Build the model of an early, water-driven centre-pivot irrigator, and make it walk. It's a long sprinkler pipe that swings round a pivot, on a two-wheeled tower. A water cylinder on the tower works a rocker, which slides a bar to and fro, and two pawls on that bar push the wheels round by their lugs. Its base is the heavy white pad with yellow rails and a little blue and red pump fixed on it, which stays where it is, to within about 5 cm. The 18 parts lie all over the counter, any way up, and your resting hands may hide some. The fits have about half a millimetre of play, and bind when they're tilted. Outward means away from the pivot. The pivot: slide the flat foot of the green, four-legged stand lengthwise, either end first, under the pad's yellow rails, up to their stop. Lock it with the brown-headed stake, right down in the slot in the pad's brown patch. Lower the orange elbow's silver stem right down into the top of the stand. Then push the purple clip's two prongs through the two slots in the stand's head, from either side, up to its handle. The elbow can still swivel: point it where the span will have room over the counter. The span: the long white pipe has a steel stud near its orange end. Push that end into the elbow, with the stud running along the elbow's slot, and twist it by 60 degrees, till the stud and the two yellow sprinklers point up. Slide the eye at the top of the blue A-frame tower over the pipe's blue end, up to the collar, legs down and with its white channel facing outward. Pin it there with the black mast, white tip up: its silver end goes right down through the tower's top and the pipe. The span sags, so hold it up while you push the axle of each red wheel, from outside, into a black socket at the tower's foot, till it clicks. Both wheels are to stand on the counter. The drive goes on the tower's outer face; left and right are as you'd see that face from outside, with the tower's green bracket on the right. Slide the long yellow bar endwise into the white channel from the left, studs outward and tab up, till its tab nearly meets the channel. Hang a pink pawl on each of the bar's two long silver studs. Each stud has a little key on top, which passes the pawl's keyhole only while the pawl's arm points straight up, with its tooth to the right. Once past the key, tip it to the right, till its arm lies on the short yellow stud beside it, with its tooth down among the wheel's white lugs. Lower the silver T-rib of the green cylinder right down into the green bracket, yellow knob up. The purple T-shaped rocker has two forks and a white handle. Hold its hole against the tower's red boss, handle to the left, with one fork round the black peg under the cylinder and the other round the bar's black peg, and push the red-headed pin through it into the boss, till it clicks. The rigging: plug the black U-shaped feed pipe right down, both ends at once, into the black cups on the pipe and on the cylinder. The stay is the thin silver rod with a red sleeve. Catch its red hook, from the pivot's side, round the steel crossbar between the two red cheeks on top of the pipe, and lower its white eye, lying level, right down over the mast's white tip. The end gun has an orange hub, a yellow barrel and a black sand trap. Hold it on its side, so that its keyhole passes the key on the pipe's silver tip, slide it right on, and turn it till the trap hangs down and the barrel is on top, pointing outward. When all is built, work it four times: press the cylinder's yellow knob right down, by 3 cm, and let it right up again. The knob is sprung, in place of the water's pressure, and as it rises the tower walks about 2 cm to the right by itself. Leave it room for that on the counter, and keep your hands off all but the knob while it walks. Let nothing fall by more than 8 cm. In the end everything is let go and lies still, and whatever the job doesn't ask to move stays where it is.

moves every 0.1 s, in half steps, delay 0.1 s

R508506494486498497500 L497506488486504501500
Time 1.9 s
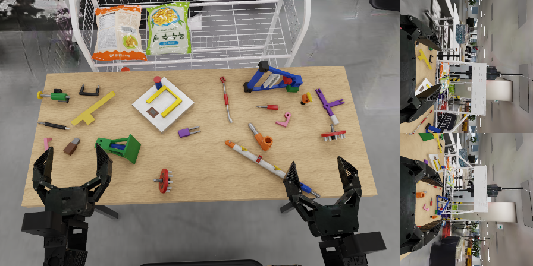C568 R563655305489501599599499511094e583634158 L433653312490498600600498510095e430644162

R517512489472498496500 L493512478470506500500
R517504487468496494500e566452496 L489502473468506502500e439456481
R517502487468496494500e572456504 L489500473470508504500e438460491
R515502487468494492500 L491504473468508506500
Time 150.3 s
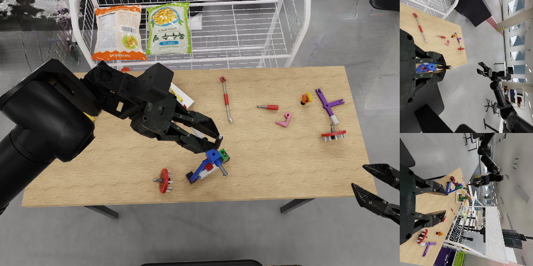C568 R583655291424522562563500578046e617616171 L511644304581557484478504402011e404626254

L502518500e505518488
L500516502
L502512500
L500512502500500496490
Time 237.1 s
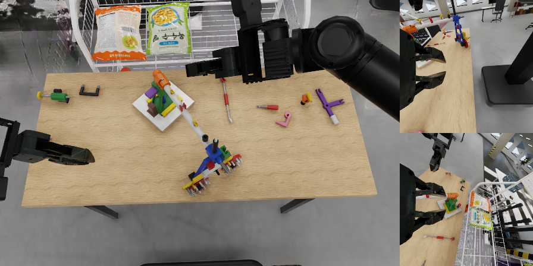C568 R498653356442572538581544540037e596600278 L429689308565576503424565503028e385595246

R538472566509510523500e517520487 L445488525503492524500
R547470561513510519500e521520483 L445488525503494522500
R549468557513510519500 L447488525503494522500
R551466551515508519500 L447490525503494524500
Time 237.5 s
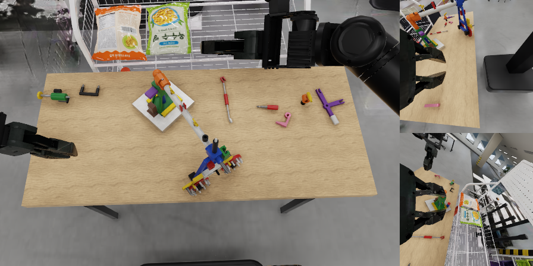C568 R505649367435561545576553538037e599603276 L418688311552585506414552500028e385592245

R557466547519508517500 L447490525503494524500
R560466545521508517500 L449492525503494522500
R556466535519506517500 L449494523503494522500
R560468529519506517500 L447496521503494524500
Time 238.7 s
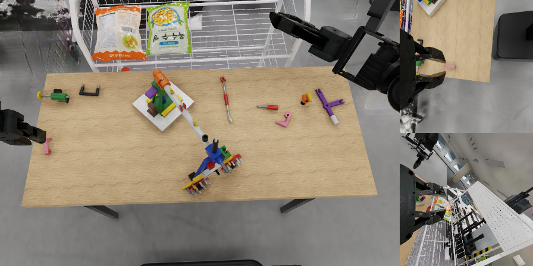C568 R543635381427514567561558554037e617611258 L388695322501599512401503488028e388591251

R573492482524496495500 L504506502
R571498478524496493500 L500498504
R568498474524496495500 L500498504
R564508468524496495500 L500498504
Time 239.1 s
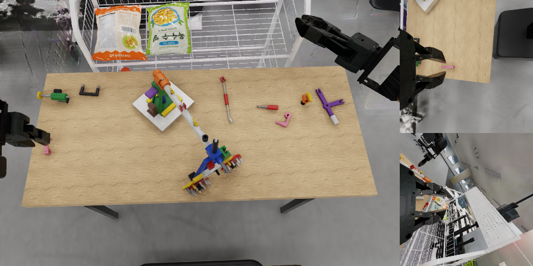C568 R558634376424502565559546567037e621611251 L389698322499599511401500488028e389592252

R564508468524496493500 L500500504
R558514461521494491500 L500500504
R556514457519492489500 L500498504
R555516455517490489500 L502498504
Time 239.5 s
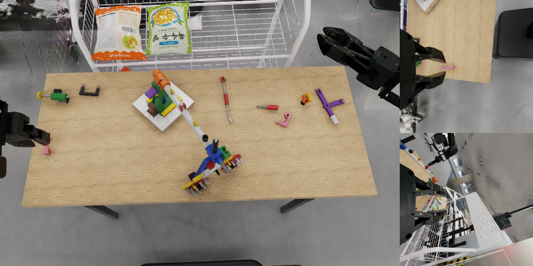C568 R570637368421496561557531576037e624613247 L389698322499599511401500488028e389593252

R553518455513488487500 L502498504
R551522453507486482500 L500498504
R551520455505486480500 L500498504
R547520455507486480500 L502498504
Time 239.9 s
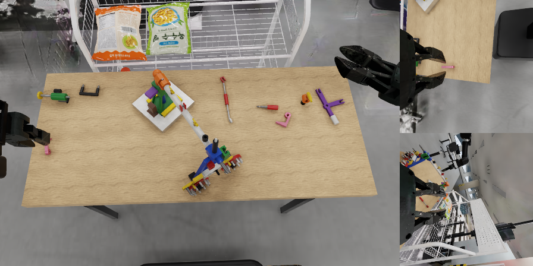C568 R580642357414500552551520584037e625612244 L389698322499599511401500488028e389593252

R545518452507486480500 L502498504
R545520452507486480500 L500498504
R543520452505486480500e505502490 L500498504
R539520456505488482500 L502498504
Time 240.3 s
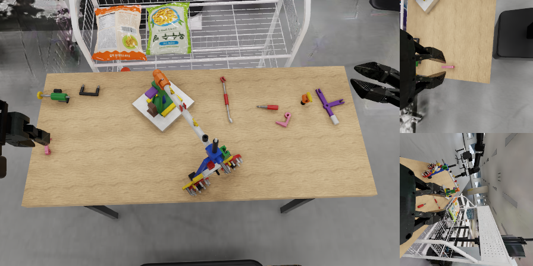C568 R588648346410511541542510590037e627610242 L389698322499599511401500488028e389593252

R536510466505490488500 L502498504
R528510473505492490500 L502498504
R515502489504496494500 L500498504
R511502489502496494500 L500498504
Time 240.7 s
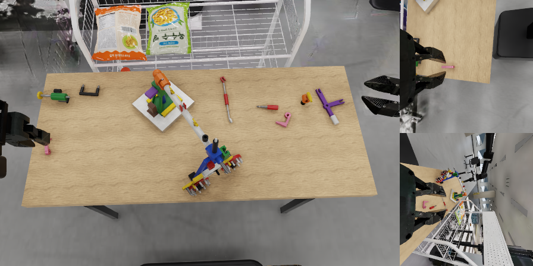C568 R595651339408518535537505593037e627611241 L389698322499599511401500488028e389593252

R513504485504494492500 L500498504
R515502487504494492500 L500498504
R511502491502496494500
R508498492
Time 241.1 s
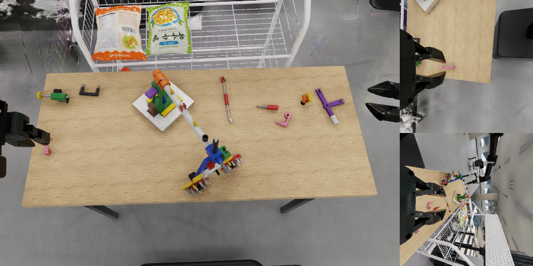C568 R597653336408522532534503594037e627611241 L389698322499599511401501488028e389593252

R509498490504496496500
R511500489502496496500
R508502492502496496500
R504500496
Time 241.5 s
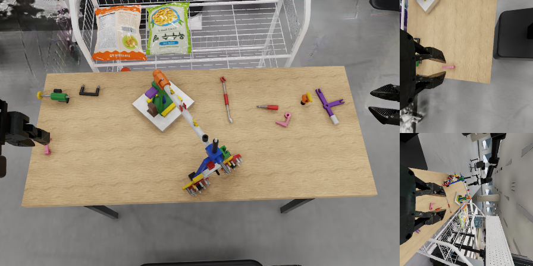C568 R599654333408524530531502595037e627611241 L389698322499599511401501488028e389592252

R502496502
R500494502
R500492502
R498492502
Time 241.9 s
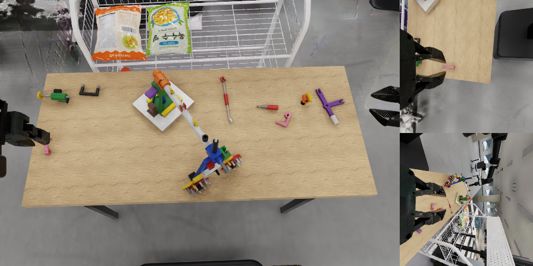C568 R599654333408524530531502595037e627611241 L389698322499599511401501488028e389592252

R498492502
R500494502
R500494502
R500494502
R500494502
R500494502
R500494502
R500494502
R500494502
R500494502
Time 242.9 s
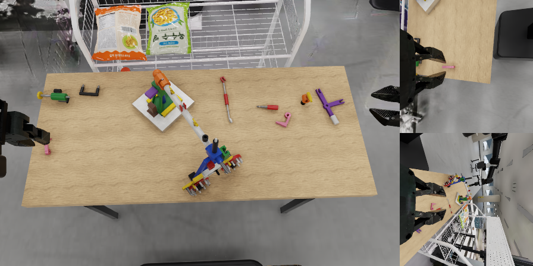C568 R599654333408524530531501595037e627611241 L389698322499599511401501488028e389593252

hold
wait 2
L502520502
L502540506
L500544500
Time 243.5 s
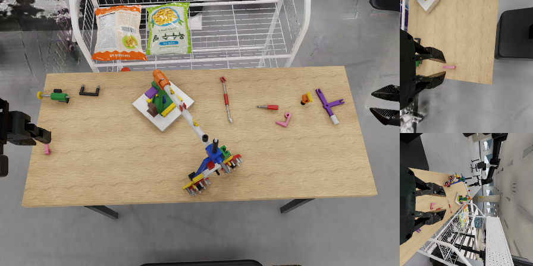C568 R599654333408524530531501595037e627611241 L389699323499599512401501488028e389593252

L496538496
L496530498
L498526496
L498516496500500502473
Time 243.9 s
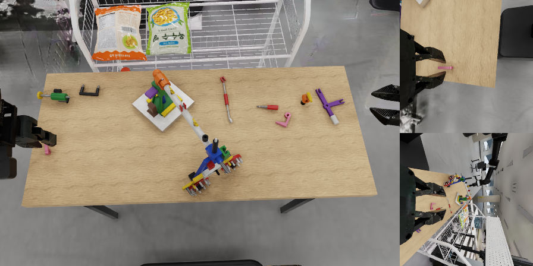C568 R599654333408524530531501595037e627611241 L390706324500599512401501488028e391596255

L498508494500500502473
L498504494498500500483
L498502494498500500494
L498502496498500500494
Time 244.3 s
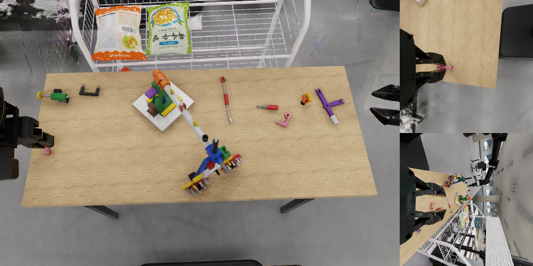C568 R599653333408524530531501595037e627611241 L389708324499599512401501488007e392597255

L498504494498500500494
L498494494
L498484494
L498472496
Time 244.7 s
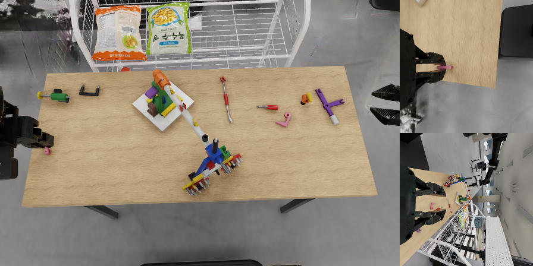C568 R599653333408524530531500595037e627611241 L389707324499599512401500488007e392597255

L500464498
L500476500
L500492498
L500500494
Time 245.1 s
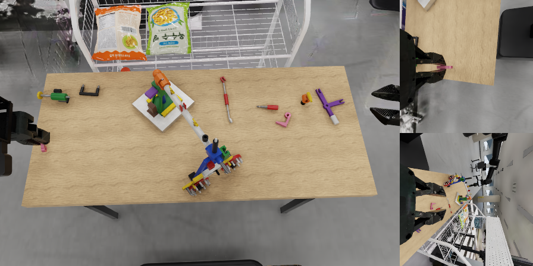C568 R599653333408524530531500595037e627611241 L389702324499599512401500488007e391594254

L500500496
L500500496
L500500496
L500500496
L500500496
L500500496
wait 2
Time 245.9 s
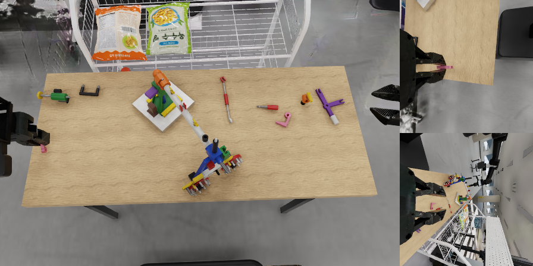C568 R599653333408524530531500595037e627611241 L389702324499599511401500488007e390594253

hold
L502466498506508500494
L504430498510518501494
L530436494512522501494
L561458487514524499494
L565472478512524499494
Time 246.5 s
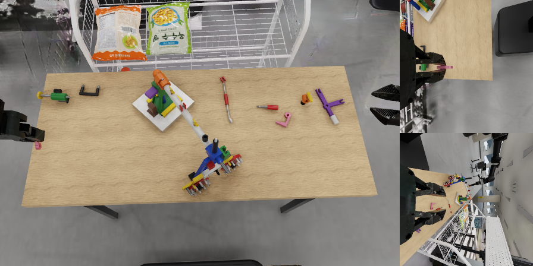C568 R599653333408524530531500595037e627611241 L392691322500598518400500500007e385590246

L565482480512522499494
L571490478514520497494
L574494474512522497494
L545498482506514498494
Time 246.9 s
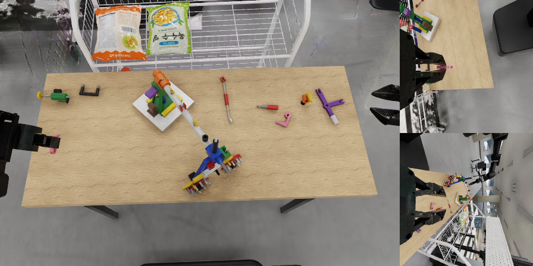C568 R599653333408524530531500595037e627611241 L406688318504596527401500515007e380589236

L545498484508512496494
L555498479514514493494
L572498470515518491494
L545500480508512494494
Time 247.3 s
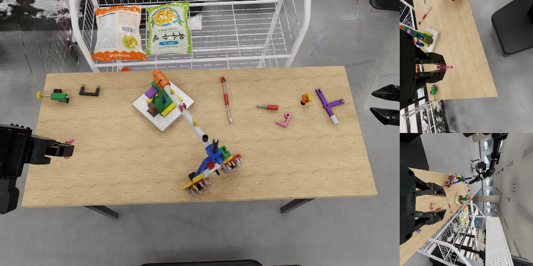C568 R599653333408524530531500595037e627611241 L416687314511593535403501525007e378590230

L547500481508512494494
L557498477512516493494
L574498466513518491494
L543500478506510494494
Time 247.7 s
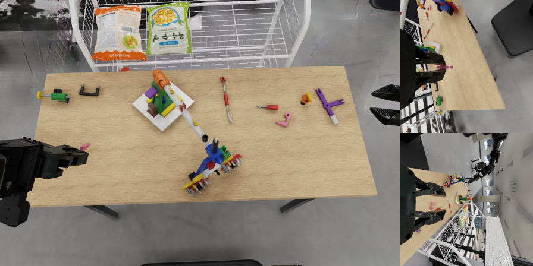C568 R599653333408524530531500595037e627611241 L427685311519589541407503535007e376590224

L543500478506510494494
L557496477514514493494
L574498464515518489494
L545502474506510492494
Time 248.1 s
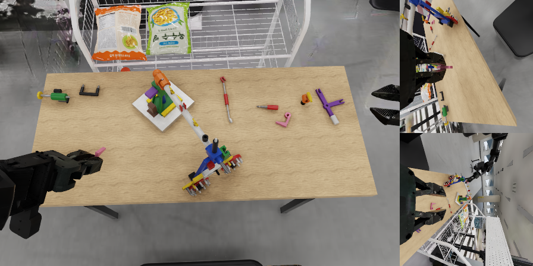C568 R599653333408524530531500595037e627611241 L438684307527584547410503544007e375591219

L543500476506508492494
L557496477513512491494
L572498464513516489494
L543500476506510492494
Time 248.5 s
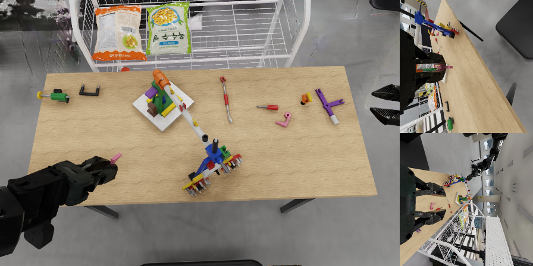C568 R599653333408524530531500595037e627611241 L449683303536578552415504552007e375592216

L541502474506508492494
L555498475515512489494
L570502460513516487494
L542504472506508492494
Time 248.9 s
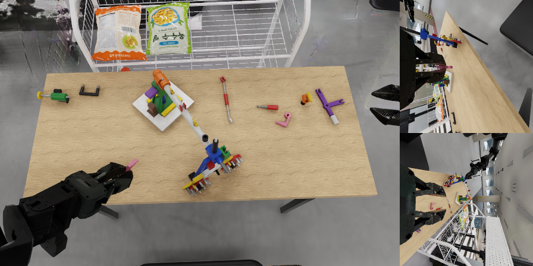C568 R599653333408524530531500595037e627611241 L459682299545570556420504559007e375593214

L544504472506508492494
L558502471513514489494
L570506460513516487494
L542506472506508492494
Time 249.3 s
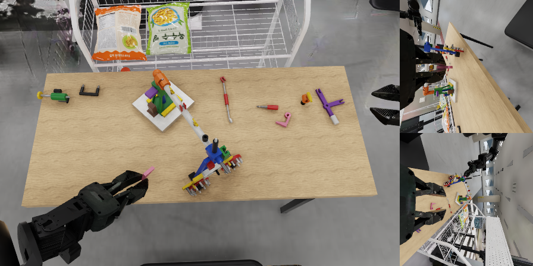C568 R599653333408524530531500595037e627611241 L468681295553563557424504565007e375594215

L540508472506508492494
L556502469513512489494
L562510457513512487494e509538517
L536510474506506492494e506528504
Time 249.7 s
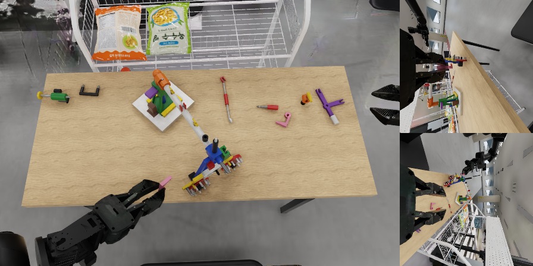C568 R599653333408524530531500595037e627611241 L480681288563552558431503572007e376599219

L535510476506508492494
L554506473515512491494
L562514461513512489494
L536512474506508492494
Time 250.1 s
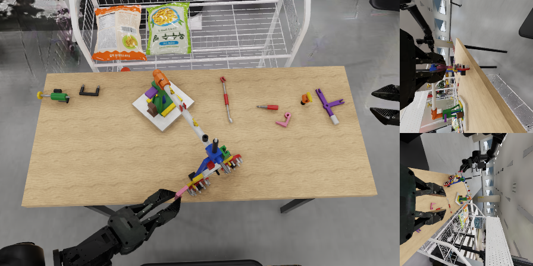C568 R599653333408524530531500595037e627611241 L491682283570542558436500577007e378606223

L531518482506508492494
L541520484513510491494
L539526482510510493494
L527524485506508494494
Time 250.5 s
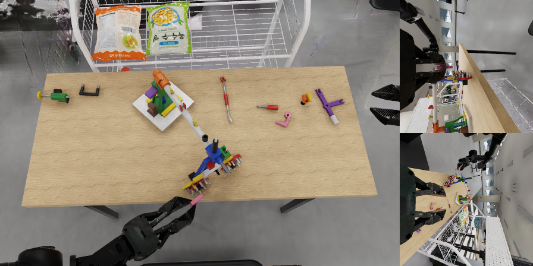C568 R599653333408524530531500595037e627611241 L499684279576532556441498581007e382613228

L508516500504504496494
L493514512502502498494
L489510513502502498494
L491506512e500506494
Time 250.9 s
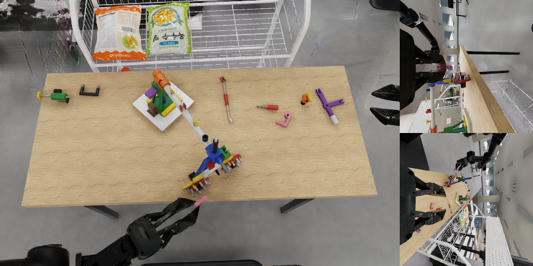C568 R599653333408524530531500595037e627611241 L500687280579529555444497583007e384617230

L493508510502502498494
L491508512
L493508512502502500494
L498504508
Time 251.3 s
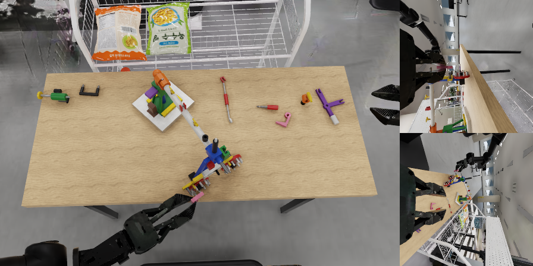C568 R599653333408524530531500595037e627611241 L498688283579527554444496583007e384617229

L498502504
hold
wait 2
L502498504500502502494
L502498508498502504494
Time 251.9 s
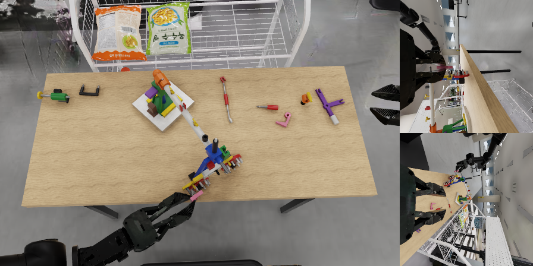C568 R599653333408524530531500595037e627611241 L498688283580527554445496583007e384617230

L499496510
L496496508
L494500508
L494500508
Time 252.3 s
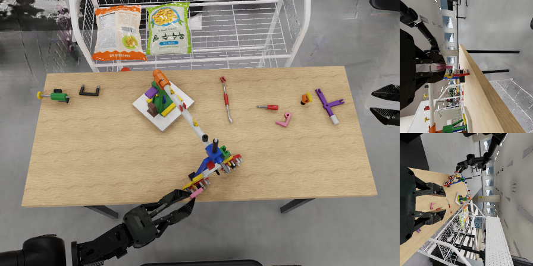C568 R599653333408524530531500595037e627611241 L498688285580529553446496584007e384616230

L496500508
L496500508
L494500508
L494500508
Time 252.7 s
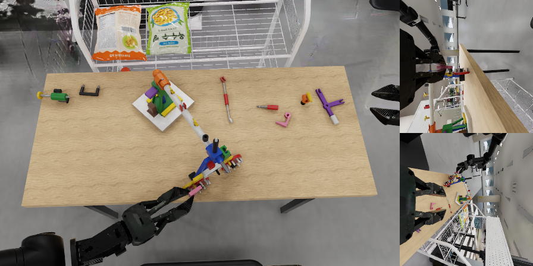C568 R599653333408524530531500595037e627611241 L497688286580529553446496584007e384616230

L494500508
L494500508
L493500510
L493500510
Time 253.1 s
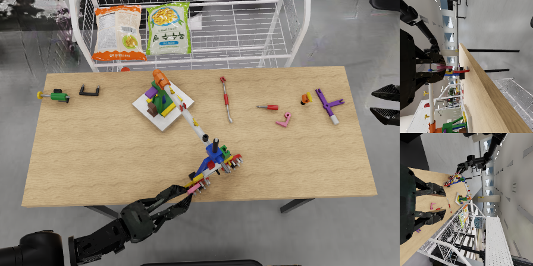C568 R599653333408524530531500595037e627611241 L496688288580529553446496584007e383616230

L494500508
L494500508
L494500508
L494500508
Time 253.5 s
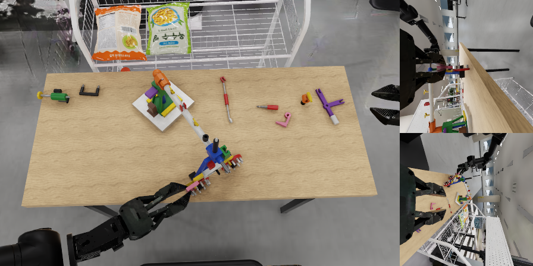C568 R599653333408524530531500595037e627611241 L495688289580529553446496584007e383615230

L496500504
L496500504
L496500502
L498502502
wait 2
L500500504491500512494
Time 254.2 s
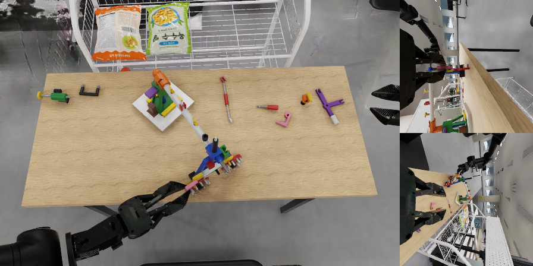C568 R599653333408524530531500595037e627611241 L494687290580529553446496584007e383614230

L502500504483498525494
L504496504480498529494
L506496504480498529494
L506496504480500529494
